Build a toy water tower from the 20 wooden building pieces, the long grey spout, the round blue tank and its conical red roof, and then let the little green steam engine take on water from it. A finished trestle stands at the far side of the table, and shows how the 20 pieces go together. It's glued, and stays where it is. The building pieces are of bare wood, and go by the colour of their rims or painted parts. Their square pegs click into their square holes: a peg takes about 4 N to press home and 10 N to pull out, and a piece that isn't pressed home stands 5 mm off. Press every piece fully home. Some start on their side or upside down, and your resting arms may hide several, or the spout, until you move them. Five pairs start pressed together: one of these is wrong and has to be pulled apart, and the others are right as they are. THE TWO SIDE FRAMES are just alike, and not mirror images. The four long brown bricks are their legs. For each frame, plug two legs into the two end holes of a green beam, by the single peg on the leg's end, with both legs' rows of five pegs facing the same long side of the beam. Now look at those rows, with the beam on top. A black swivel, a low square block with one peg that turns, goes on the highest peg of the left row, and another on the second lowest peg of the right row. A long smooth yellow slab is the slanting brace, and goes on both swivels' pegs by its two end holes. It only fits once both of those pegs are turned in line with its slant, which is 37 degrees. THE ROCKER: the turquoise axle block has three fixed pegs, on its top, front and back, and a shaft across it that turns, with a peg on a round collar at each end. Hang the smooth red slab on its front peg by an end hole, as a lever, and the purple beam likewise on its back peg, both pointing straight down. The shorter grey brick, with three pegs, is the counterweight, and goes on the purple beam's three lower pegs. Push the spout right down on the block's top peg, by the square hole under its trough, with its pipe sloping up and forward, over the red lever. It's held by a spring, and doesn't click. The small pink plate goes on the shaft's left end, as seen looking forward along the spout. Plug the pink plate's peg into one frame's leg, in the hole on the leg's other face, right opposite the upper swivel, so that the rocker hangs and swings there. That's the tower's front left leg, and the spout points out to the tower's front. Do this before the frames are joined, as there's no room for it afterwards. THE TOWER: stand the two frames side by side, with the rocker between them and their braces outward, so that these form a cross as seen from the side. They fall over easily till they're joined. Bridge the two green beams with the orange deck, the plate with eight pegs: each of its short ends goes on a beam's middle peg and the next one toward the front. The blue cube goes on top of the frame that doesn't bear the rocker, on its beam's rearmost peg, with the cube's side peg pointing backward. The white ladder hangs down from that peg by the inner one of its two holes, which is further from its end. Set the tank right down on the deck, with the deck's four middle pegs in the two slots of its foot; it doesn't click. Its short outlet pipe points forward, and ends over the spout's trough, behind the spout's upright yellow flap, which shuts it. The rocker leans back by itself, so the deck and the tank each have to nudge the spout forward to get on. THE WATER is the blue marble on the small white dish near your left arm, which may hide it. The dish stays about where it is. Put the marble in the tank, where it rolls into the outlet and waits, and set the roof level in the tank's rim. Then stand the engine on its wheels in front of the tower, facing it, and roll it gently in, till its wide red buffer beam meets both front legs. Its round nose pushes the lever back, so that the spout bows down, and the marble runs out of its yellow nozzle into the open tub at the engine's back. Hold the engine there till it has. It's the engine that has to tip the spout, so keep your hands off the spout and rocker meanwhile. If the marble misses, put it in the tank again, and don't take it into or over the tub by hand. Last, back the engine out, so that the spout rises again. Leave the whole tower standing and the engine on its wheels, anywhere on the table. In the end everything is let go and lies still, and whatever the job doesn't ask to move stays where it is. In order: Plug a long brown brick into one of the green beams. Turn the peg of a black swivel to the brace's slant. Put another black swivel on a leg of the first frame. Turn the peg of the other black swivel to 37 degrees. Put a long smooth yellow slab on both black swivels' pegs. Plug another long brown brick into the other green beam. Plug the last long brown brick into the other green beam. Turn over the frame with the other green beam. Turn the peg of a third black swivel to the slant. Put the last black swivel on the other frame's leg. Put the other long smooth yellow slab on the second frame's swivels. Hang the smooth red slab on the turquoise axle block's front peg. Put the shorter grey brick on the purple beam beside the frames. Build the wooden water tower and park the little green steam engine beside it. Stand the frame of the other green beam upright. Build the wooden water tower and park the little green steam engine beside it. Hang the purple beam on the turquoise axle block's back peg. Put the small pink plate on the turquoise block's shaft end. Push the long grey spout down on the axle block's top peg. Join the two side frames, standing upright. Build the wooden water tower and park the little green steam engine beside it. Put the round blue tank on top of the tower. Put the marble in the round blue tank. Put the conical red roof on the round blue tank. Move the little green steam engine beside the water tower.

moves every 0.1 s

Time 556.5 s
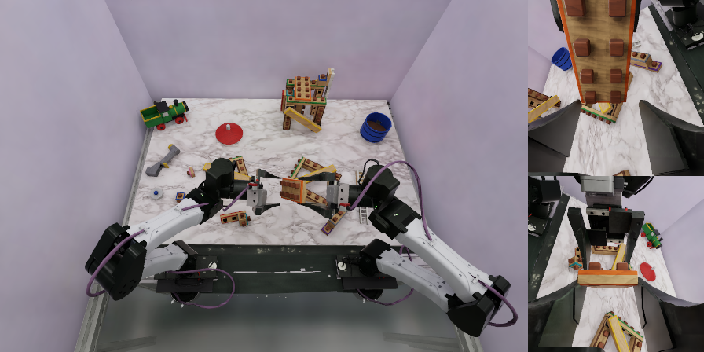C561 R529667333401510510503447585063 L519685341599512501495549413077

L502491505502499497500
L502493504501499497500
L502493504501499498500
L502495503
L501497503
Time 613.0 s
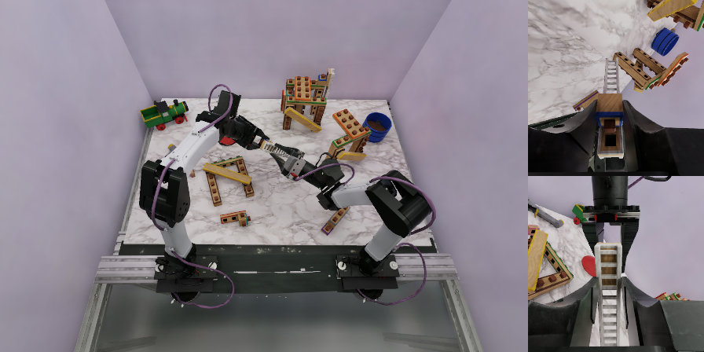C561 R513683380414483548546435560031 L506689392557574536548435559031

R499521509493503495490 L538483443485520485490
R499524511492503494490 L544480434483523483490
R499524511492504495490 L543481434483523484490
R498524510492503495490 L542481435483523484490
R498524509492503495490 L542481435483523484490
R499524510492503495490 L542481435483523484490
R499524510492503495490 L542481436483523484490
R499524510492503495490 L542481436483523484490
R498522509493503495490 L540483441486521486490
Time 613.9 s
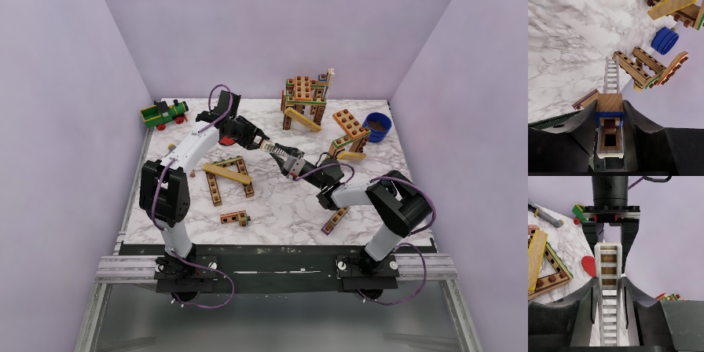C561 R512683380414483548546435560031 L507688391558574535547435559031

R497520508494502496490 L538485446488519488490
R498514506495502497490 L527491463492513493490
R499509504497501499490 L516496480497507497490
R500505502498501500490 L506499492499503500490
R501502500500500500490 L496502504501498502490
R500502500 L497502503
R501502500 L498502502
R500502500 L498502502
R500502500 L498502502
R500502500 L498502502
R500502500 L498502502
R500502500 L498502502
R499502499 L498502502
R499502499 L498502502
R500502500 L499502502
R500502500 L499502502
R500502500 L498502502
L499502502
L499502501
L499501501
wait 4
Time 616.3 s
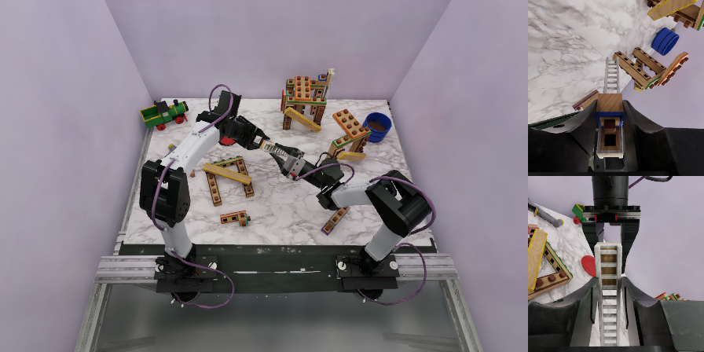C561 R512683380414483548546435560031 L507689391557574536548435559031

hold
L499500500500500500536
L499500500500500500536
L499500500500500500533
L499501497
